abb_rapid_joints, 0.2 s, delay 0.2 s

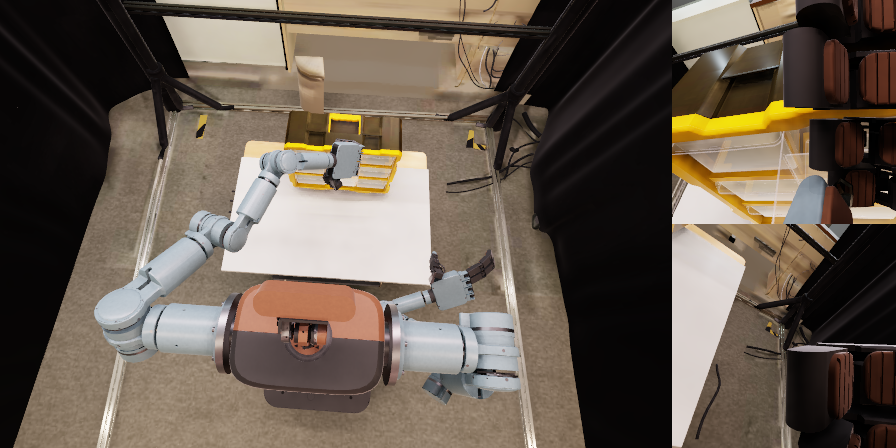R joints 89 -93 33 68 -96 -130 -38, 280 -418 234, 78 1 -63, -1 100 0, 145, tips -79 -43 124, -125 -204 91, -101 -217 86, -14 -82 62, 5 -92 52. L joints -150 -115 -93 30 -27 -52 -69, 571 -11 296, 51 64 -57, 63 -73 -26, 0, tips -65 89 89, -67 102 100, -38 91 81, -12 82 60, 8 92 53. Camera -25 -41 1327, 34 1 -94, 7 -100 2
T_ROB_R: MoveAbsJ [88.6,-93.4,33.0,68.2,-96.3,-130.4,-38.0], vmax, fine, tool0;
T_ROB_R: g_MoveTo 144.7;
T_ROB_R: Set_thumb [-78.9,-42.9,123.6];
T_ROB_R: Set_index [-125.4,-203.7,91.4];
T_ROB_R: Set_middle [-100.6,-217.3,86.0];
T_ROB_R: Set_ring [-14.2,-81.7,61.6];
T_ROB_R: Set_little [5.4,-91.8,52.5];
T_ROB_L: MoveAbsJ [-150.1,-115.4,-92.7,29.9,-27.3,-51.8,-69.1], vmax, fine, tool0;
T_ROB_L: g_MoveTo 0.0;
T_ROB_L: Set_thumb [-64.8,89.3,88.6];
T_ROB_L: Set_index [-67.0,101.6,100.4];
T_ROB_L: Set_middle [-38.4,91.3,81.4];
T_ROB_L: Set_ring [-12.0,82.0,60.3];
T_ROB_L: Set_little [8.3,91.7,52.8];

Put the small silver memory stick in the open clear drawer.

T_ROB_R: Set_thumb [-78.6,-42.8,123.6];
T_ROB_R: Set_little [5.5,-91.9,52.8];
T_ROB_L: MoveAbsJ [-149.3,-115.4,-92.1,31.1,-27.1,-51.8,-69.9], vmax, fine, tool0;
T_ROB_L: g_MoveTo 32.0;
T_ROB_L: Set_thumb [-70.1,79.9,101.9];
T_ROB_L: Set_index [-72.4,115.5,108.4];
T_ROB_L: Set_middle [-44.2,110.9,99.7];
T_ROB_L: Set_ring [-12.1,82.3,61.0];
